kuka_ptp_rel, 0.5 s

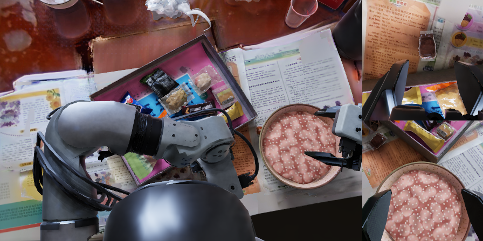R joints 16 -70 -34 -14 31 17 80, 194 -245 151, 26 62 -74, 92 -39 0, 71. L joints -106 20 -95 -14 -19 26 -66, 153 -52 79, -20 -4 -98, -28 96 2, 48. Camera 111 7 713, 21 -1 -98, -6 -100 0

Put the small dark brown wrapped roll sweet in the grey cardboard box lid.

R: PTP_REL {A1 -0.20, A2 -0.17, A3 0.22, A4 0.16, A5 -0.03, A6 -0.38, A7 0.23}
R: GRIP(71.9)
L: PTP_REL {A1 6.74, A2 -6.01, A3 -7.31, A4 3.62, A5 5.16, A6 4.36, A7 7.50}
L: GRIP(48.2)
